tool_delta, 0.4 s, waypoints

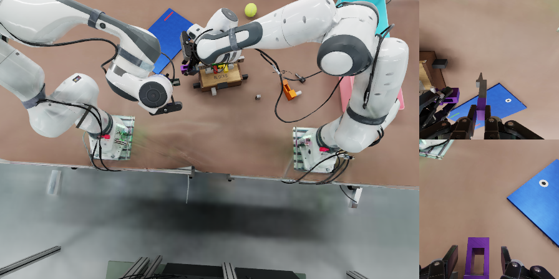R -115 918 560, -54 84 -11, -19 0 98, 57. L -185 789 415, -11 85 52, -98 0 -20, 12. Camera 1035, 0 98 22, 100 0 0

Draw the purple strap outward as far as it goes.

R513499475500500500499 L500500500500500500488
